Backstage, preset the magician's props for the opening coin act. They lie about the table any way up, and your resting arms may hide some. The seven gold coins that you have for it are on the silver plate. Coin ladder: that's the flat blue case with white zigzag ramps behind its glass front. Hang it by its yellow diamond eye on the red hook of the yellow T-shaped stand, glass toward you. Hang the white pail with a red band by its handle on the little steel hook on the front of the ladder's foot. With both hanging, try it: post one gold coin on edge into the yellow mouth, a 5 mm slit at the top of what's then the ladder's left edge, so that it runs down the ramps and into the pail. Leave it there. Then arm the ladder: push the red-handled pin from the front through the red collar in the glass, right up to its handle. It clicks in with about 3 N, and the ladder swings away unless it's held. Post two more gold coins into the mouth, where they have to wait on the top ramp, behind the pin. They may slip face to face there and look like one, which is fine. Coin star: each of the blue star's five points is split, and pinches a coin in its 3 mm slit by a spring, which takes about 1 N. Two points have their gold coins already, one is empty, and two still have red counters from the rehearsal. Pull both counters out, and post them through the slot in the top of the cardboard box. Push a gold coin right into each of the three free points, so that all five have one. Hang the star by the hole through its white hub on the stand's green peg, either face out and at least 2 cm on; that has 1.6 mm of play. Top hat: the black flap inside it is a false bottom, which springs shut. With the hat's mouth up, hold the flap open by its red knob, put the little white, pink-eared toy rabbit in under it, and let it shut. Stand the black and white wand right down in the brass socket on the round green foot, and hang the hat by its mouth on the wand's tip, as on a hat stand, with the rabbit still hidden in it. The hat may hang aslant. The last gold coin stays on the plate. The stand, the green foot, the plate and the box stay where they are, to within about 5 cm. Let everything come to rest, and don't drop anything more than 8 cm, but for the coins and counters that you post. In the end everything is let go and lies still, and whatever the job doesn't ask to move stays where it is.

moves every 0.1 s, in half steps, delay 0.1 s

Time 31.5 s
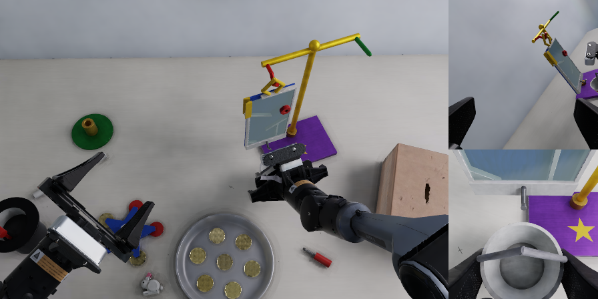C562 R520701344475570566594500535070 L457638312558502581560566455100

R495496520
R495494529501502498490
R492496539
R490496542
R493502537
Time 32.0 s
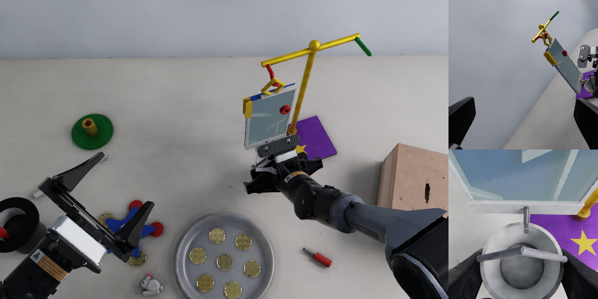C562 R517701350476570567594499535070 L457638312558502581560566455100

R494506530
R498514521
R498518517
R501518512
R501514507
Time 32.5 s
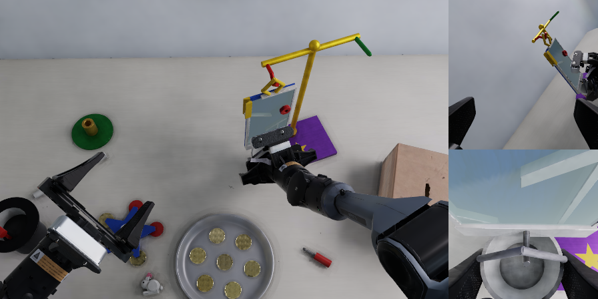C562 R516704353476571566594499535070 L457638312558502581560566455100

R504508506
R505502509
R505500509
R505500507
R504500504
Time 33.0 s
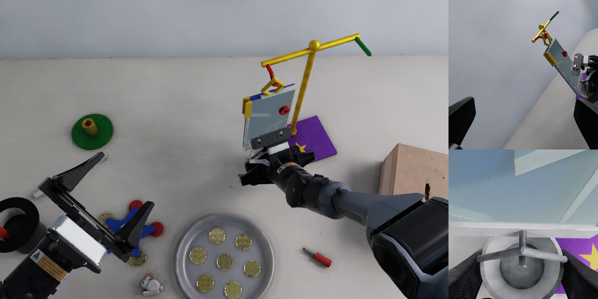C562 R516705354475571566593499536070 L457638312558502581560566455100

R505500503
R505500503
R505500503
R504500502
hold
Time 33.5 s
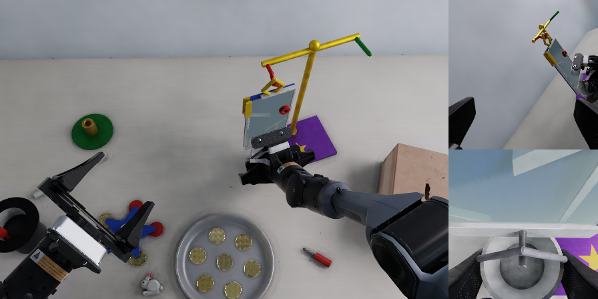C562 R516705355476571566594499535070 L457638312558502581560566455100

hold
hold
R503500499500500500524
R503500499500500500524
R501500498500500500516
hold
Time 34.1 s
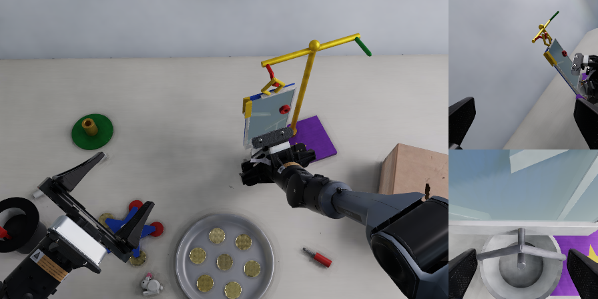C562 R517705355476571567594499535093 L457638312558502581560566455100

hold
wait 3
R500496496
R501492494
R504484488
R506476483
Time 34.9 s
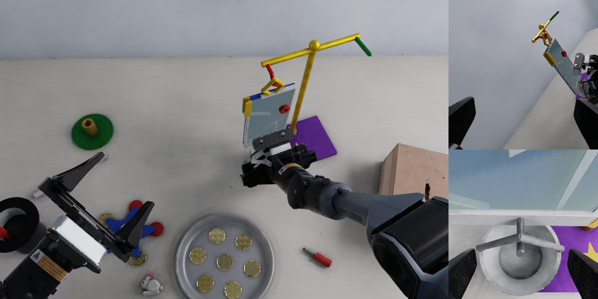C562 R517704353476571567594499534093 L457638312558502581560566455100

R507474477
R506472474
R505474471
R502476470
R500478469
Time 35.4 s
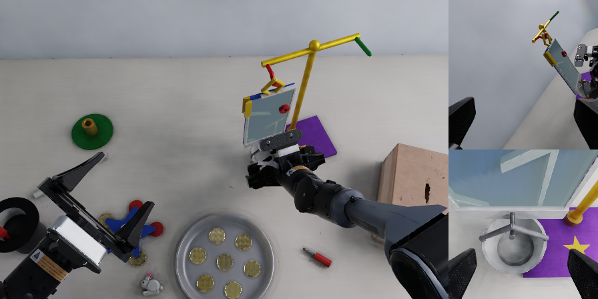C562 R520698349477570568594499533093 L457638312558502581560566455100

R500478469
R492478467494492499500
R483480463494488499500
R455488451491474500460
R433494442489462499460
